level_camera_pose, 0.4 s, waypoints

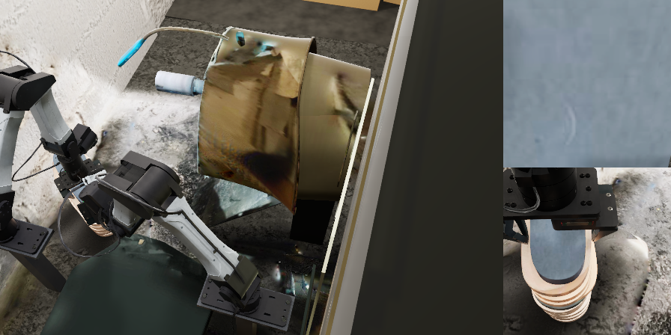R -406 1088 656, -43 57 70, 84 -2 54, 97. L -520 1221 767, -3 100 6, 82 -1 57, 97. Camera 1410, 0 82 57, 100 0 0
R398772414457557570584498554097 L370805442497600506582499557097

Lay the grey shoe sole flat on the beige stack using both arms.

R399771414456558569584499554098 L371793440497600504581500559098
